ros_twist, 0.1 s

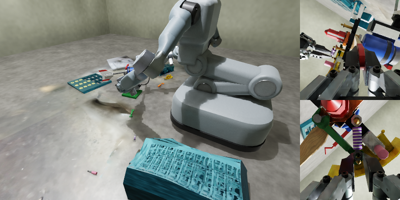R 413 -62 324, 86 45 -24, -19 72 67, 14. L 382 112 247, 30 -93 -22, 78 37 -50, 5. Camera -277 1069 770, 41 -73 -54, -87 -49 1

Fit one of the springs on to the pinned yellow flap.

right_twist: {linear: {x: 0.004, y: -0.008, z: 0.007}, angular: {x: 0.00, y: 0.00, z: 0.00}}
right_gripper: {position: 0.000}
left_twist: {linear: {x: 0.000, y: 0.000, z: 0.000}, angular: {x: 0.00, y: 0.00, z: 0.00}}
left_gripper: {position: 0.000}
